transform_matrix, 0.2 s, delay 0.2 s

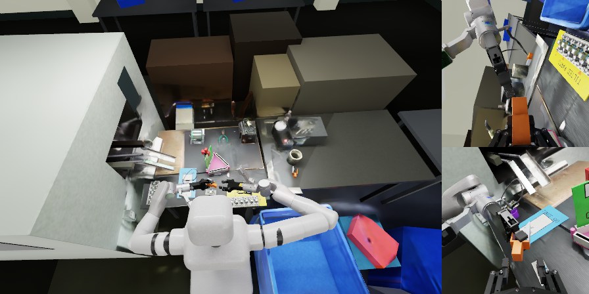R 328 -52 202, 28 90 -33, 83 -40 -38, 41. L 350 19 179, 13 -99 -10, -25 7 -97, 21. Camera -110 -30 1330, 53 -2 -85, -6 -100 -2
right matrix: 0.476 0.834 0.278 0.328 0.166 -0.396 0.903 -0.052 0.864 -0.383 -0.327 0.202; gripper: 0.041
left matrix: -0.960 -0.246 0.134 0.350 -0.156 0.068 -0.985 0.019 0.233 -0.967 -0.104 0.179; gripper: 0.021

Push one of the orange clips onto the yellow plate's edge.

right matrix: 0.248 0.849 0.467 0.310 -0.013 -0.479 0.878 -0.050 0.969 -0.224 -0.108 0.185; gripper: 0.042
left matrix: -0.974 -0.198 0.113 0.352 -0.084 -0.150 -0.985 0.016 0.212 -0.969 0.130 0.175; gripper: 0.000
